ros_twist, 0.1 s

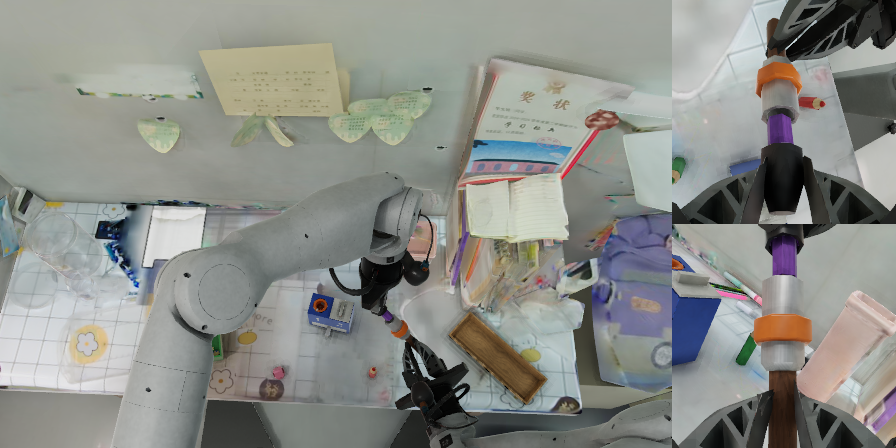R 324 -154 108, 91 34 -26, 42 -76 49, 15. L 372 -89 175, -34 0 -94, -89 33 32, 23. Camera 66 -32 1227, 41 2 -91, 4 -100 -1

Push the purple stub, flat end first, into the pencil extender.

right_twist: {linear: {x: 0.006, y: 0.009, z: 0.014}, angular: {x: 0.00, y: 0.00, z: 0.00}}
right_gripper: {position: 0.000}
left_twist: {linear: {x: 0.000, y: 0.000, z: 0.000}, angular: {x: 0.00, y: 0.00, z: 0.00}}
left_gripper: {position: 0.009}
